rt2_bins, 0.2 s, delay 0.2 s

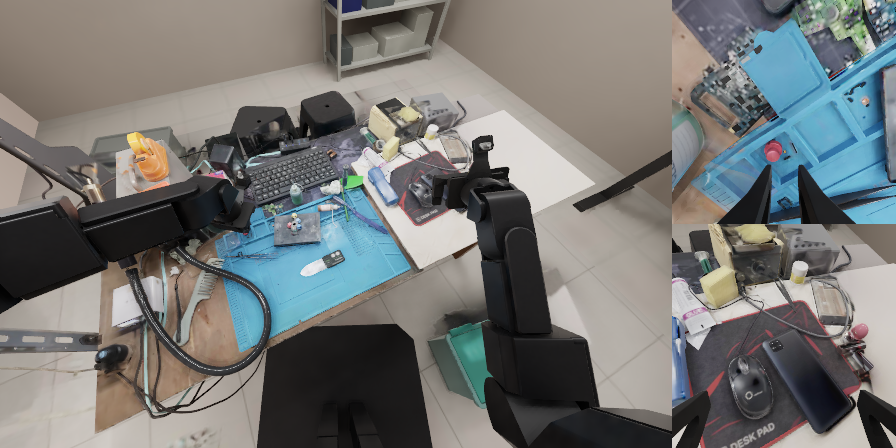R 555 -270 158, 84 -9 -54, 0 -99 16, 99. L 503 258 37, 4 -2 -100, -23 -97 1, 17. Base. Camera 217 23 565, 48 -2 -87, -3 -100 0

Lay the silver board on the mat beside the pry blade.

0 128 128 128 128 128 128 2 126 108 130 128 131 98 209 128 128 128
